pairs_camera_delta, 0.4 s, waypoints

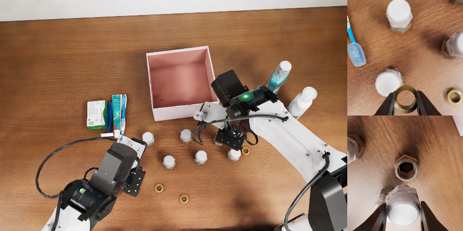R 150 54 844, 1 34 94, 41 -86 30, 30. L -107 137 818, 20 -11 97, 93 34 -16, 20. Camera 894, -2 -37 -93

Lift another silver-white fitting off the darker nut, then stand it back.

R: position x=+17 y=-1 z=-9 rotation rx=-0.3 ry=+1.3 rz=+2.6 grip=-12 | L: position x=-1 y=-1 z=-1 rotation rx=-0.1 ry=+0.2 rz=+0.0 grip=-11
